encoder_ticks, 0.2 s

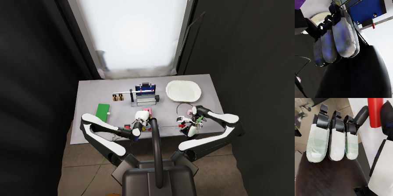R joints -43 -35 51 -147 73 -87, 255 -265 70, 50 13 -86, 87 -4 50, 17, tips 33 90 71, 37 50 76, 25 72 2, 41 69 -11, 56 66 -23. L joints 29 -70 13 95 80 -61, 266 -4 143, -2 -77 -64, 100 -3 1, 27, tips 29 -100 73, 31 -51 80, 11 -76 7, 25 -76 -5, 40 -76 -18. Camera -139 41 1219, 50 -3 -87, -5 -100 1
1562,1650,2628,380,2875,1062,17,33,90,71,37,50,76,25,72,2,41,69,-11,56,66,-23,2382,1251,2201,3128,2962,1351,27,29,-100,73,31,-51,80,11,-76,7,25,-76,-5,40,-76,-18

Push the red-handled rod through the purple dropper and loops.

1572,1648,2624,377,2881,1068,0,33,90,71,37,50,76,25,72,2,41,69,-11,56,66,-23,2382,1251,2201,3128,2962,1351,33,29,-100,73,31,-51,80,11,-76,7,25,-76,-5,40,-76,-18
